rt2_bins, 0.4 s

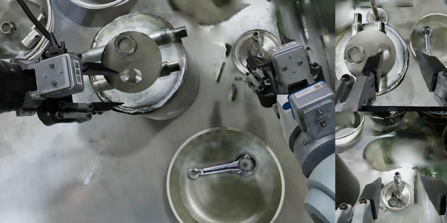R 465 -208 207, 71 29 -65, 38 -93 0, 54. L 386 4 312, 11 -54 -83, -98 -20 0, 43. Camera 300 -194 880, 9 21 -97, 2 -98 -21

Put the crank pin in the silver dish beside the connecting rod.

0 128 128 128 128 128 128 116 137 134 124 125 128 128 145
